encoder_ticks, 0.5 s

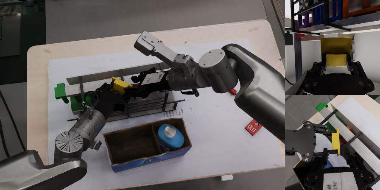R joints 74 47 -73 -94 84 51 15, 491 -32 280, 26 72 -65, 81 -53 -26, 36. L joints -71 44 86 -116 87 -21 -41, 495 8 252, 72 -46 -52, 54 84 0, 39. Camera 175 -16 1030, 35 -5 -93, -13 -99 0
2893,2579,1219,974,3008,2624,2216,36,1246,2551,3029,727,3043,1804,1576,39

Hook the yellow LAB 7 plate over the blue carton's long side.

2881,2547,1213,1000,2999,2605,2211,36,1245,2551,3029,727,3043,1804,1577,0
